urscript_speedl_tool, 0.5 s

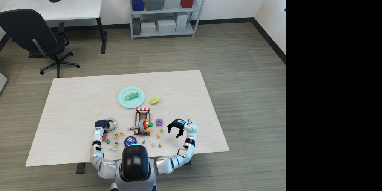R 197 1065 398, -48 57 -67, -81 1 59, 46, tips -56 55 113, -54 110 120, -62 49 36. L -299 1190 487, 17 99 -4, 15 1 99, 33, tips 2 61 124, 3 104 131, 42 42 54. Camera 1215, -1 83 56, 100 1 0

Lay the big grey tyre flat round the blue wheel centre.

speedl(in_tool([0.000, 0.000, 0.000, 0.00, 0.00, 0.00]), a=5) # right
rq_move(144) # right
set_thumb([0.000, 0.000, 0.000]) # right
set_index([0.000, 0.000, 0.000]) # right
set_middle([0.000, 0.000, 0.000]) # right
speedl(in_tool([0.000, 0.000, 0.000, 0.00, 0.00, 0.00]), a=5) # left
rq_move(249) # left
set_thumb([-0.004, 0.020, -0.004]) # left
set_index([-0.005, -0.018, -0.005]) # left
set_middle([0.000, 0.000, 0.000]) # left
